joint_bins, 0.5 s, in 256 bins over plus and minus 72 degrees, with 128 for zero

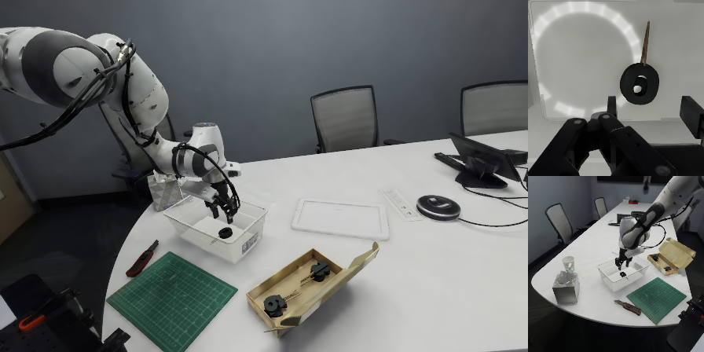R joints -1 58 7 -90 -12 148 13, 670 65 73, 0 0 -100, 3 100 0, 63. Camera 125 -531 631, 72 52 -46, 55 -83 -9

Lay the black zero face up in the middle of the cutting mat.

130 137 126 135 131 130 136 183
